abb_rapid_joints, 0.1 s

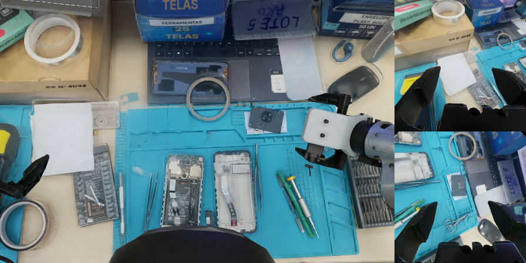R joints -22 -57 -2 -20 -1 27 71, 285 -183 113, 40 47 -79, 92 -24 32, 82. L joints -6 47 54 -43 2 86 -83, 223 278 177, 77 -31 -57, -35 -94 4, 82. Camera 118 8 687, 26 0 -97, 1 -100 0
T_ROB_R: MoveAbsJ [-22.5,-56.6,-1.7,-20.0,-1.0,27.4,71.0], vmax, fine, tool0;
T_ROB_R: g_MoveTo 81.8;
T_ROB_L: MoveAbsJ [-6.2,47.1,53.5,-43.3,2.2,85.9,-83.3], vmax, fine, tool0;
T_ROB_L: g_MoveTo 81.8;

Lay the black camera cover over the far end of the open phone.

T_ROB_R: MoveAbsJ [-30.2,-57.6,8.1,-14.3,-6.3,18.1,72.6], vmax, fine, tool0;
